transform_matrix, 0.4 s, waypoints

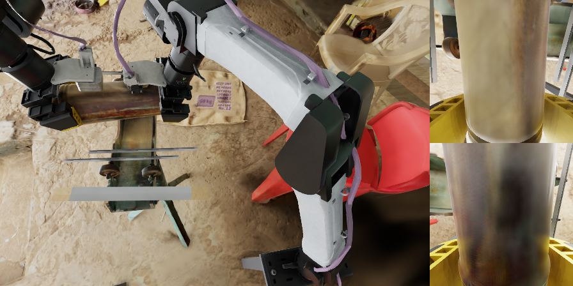R 403 -25 866, 14 35 -92, 99 4 17, 85. L 391 160 885, 2 -26 -97, -100 -6 0, 84. Camera 55 -50 1278, 46 -15 -88, -17 -98 8
right matrix: -0.097 0.985 0.141 0.403 0.934 0.041 0.354 -0.025 0.343 0.166 -0.924 0.866; gripper: 0.085
left matrix: 0.053 -0.998 0.018 0.391 -0.964 -0.055 -0.259 0.160 0.260 -0.003 -0.966 0.885; gripper: 0.084

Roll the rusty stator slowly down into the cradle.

right matrix: -0.064 0.988 0.139 0.388 0.931 0.009 0.365 -0.030 0.360 0.153 -0.920 0.871; gripper: 0.043
left matrix: 0.030 -0.999 -0.013 0.380 -0.960 -0.025 -0.277 0.153 0.277 0.021 -0.961 0.885; gripper: 0.044
